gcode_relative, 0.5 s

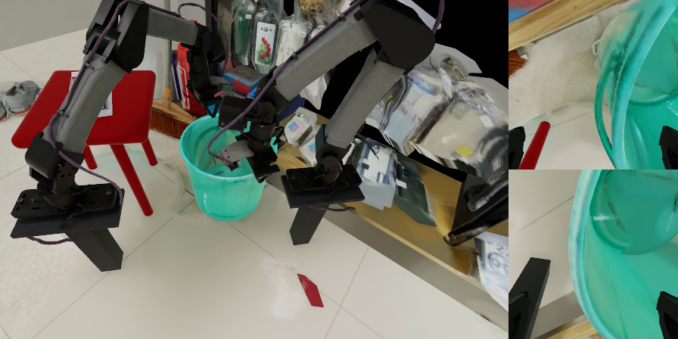R 76 -134 318, 12 1 -99, 96 24 12, 90. L 367 -20 314, -2 -12 -99, -93 -37 6, 90. Camera -401 2 859, 64 -19 -75, -18 -98 9

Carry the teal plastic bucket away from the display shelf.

T1 G91 G1 X0.1 Y-0.4 Z-1.3 A0.0 B0.2 C0.2 S89.6
T2 G91 G1 X1.0 Y0.0 Z-2.3 A-0.2 B-0.2 C0.0 S89.6
